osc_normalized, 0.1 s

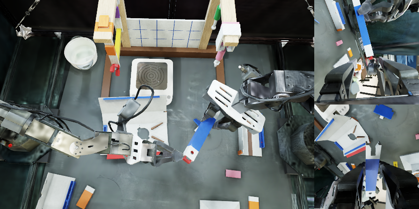R 4 -102 235, -1 37 -93, -47 -82 -32, 26. L -88 -12 255, 5 -94 -34, -21 -34 92, 48. Camera -183 23 836, 36 2 -93, 5 -100 0

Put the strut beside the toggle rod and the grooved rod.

[0.003, 0.000, -0.002, 0.000, 0.000, 0.000, 0.61, 0.049, 0.014, -0.013, 0.011, 0.039, 0.102, -0.57]
